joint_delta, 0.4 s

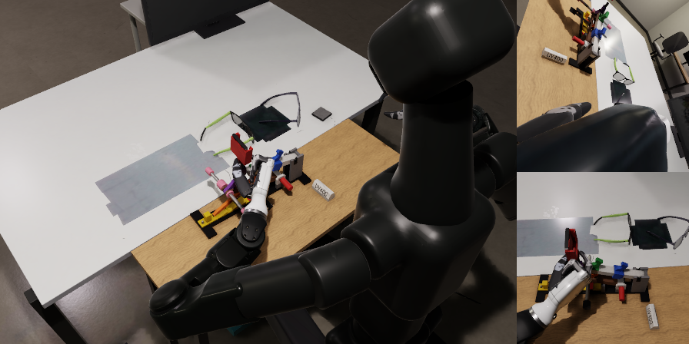R joints 2 -39 -27 -28 -12 -2 32, 368 -317 198, 46 75 -47, 74 -3 67, 28, tips -31 84 170, -32 135 177, -33 99 117, -52 101 114, -69 103 109. L joints -40 45 -69 -26 146 9 -27, 443 96 188, 99 2 17, 1 -100 5, 19, tips -7 90 172, -7 133 184, 6 98 122, 25 101 123, 44 103 122. Camera -267 552 1054, 55 -39 -74, -58 -81 0

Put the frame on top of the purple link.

R500500500500500500500504t500500500i500500500m500500500 L510496512499505495511481i500500500
